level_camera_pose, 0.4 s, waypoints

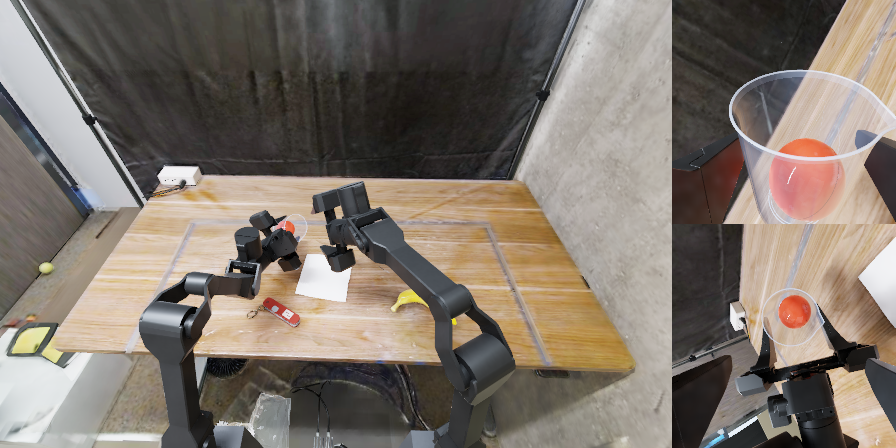R -46 570 537, -56 57 60, 24 80 -55, 86. L -138 658 627, 42 15 89, 47 81 -36, 68. Camera 790, 0 71 70, 100 1 0
R489642384444557560524580445086 L465664407542515589547581464068

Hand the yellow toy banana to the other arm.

L465670417539521590578544456062
